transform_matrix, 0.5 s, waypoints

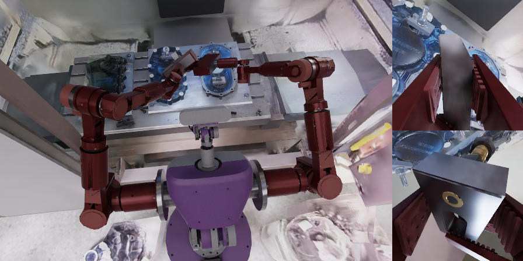R 650 34 238, 36 86 -35, -81 48 35, 44. L 668 55 269, 84 -10 -53, 22 -84 50, 20. Camera -166 48 1099, 45 -3 -89, -10 -99 -2
right matrix: -0.467 -0.806 0.365 0.650 -0.155 0.481 0.863 0.034 -0.871 0.346 -0.350 0.238; gripper: 0.044
left matrix: 0.496 0.216 0.841 0.668 0.536 -0.838 -0.101 0.055 0.683 0.501 -0.532 0.269; gripper: 0.020

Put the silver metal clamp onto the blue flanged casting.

right matrix: -0.468 -0.805 0.365 0.650 -0.152 0.480 0.864 0.035 -0.871 0.349 -0.347 0.240; gripper: 0.000
left matrix: 0.491 0.217 0.843 0.669 0.535 -0.839 -0.095 0.057 0.687 0.498 -0.529 0.270; gripper: 0.041
